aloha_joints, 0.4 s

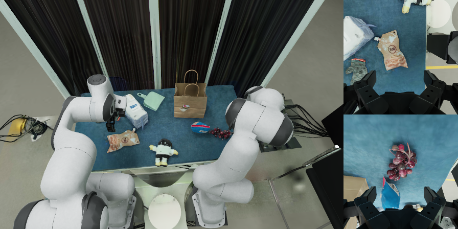R joints -20 15 -17 -131 36 114 -22, 395 -422 114, -1 61 -79, -100 -8 -5, 85. L joints 0 -41 0 -154 1 112 45, 324 250 309, -1 2 -100, -100 1 2, 85. Camera -191 -11 1220, 52 -3 -85, -3 -100 2
[-0.005, -0.715, -0.002, -2.686, 0.015, 1.954, 0.779, 1.00, -0.351, 0.258, -0.301, -2.287, 0.633, 1.988, -0.390, 1.00]

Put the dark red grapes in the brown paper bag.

[-0.005, -0.715, -0.002, -2.686, 0.015, 1.954, 0.779, 1.00, -0.392, 0.336, -0.309, -2.227, 0.680, 1.917, -0.370, 1.00]
